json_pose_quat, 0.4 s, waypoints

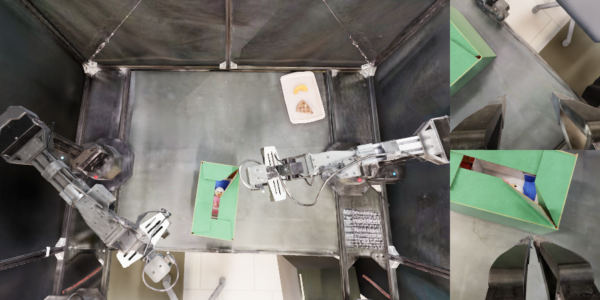R -63 -78 211, -9 57 -82, 98 19 3, 0. L -254 189 221, -24 -20 -95, -72 70 3, 49. Camera -144 -1 987, 21 1 -98, 2 -100 -1
{"right": {"position": [-0.063, -0.078, 0.211], "rotation": [0.225, -0.603, -0.737, -0.204], "gripper": 0.000}, "left": {"position": [-0.254, 0.189, 0.221], "rotation": [0.152, 0.386, -0.909, 0.046], "gripper": 0.049}}

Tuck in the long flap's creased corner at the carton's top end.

{"right": {"position": [-0.064, -0.077, 0.215], "rotation": [0.229, -0.602, -0.736, -0.208]}, "left": {"position": [-0.265, 0.197, 0.227], "rotation": [0.144, 0.380, -0.912, 0.056], "gripper": 0.050}}
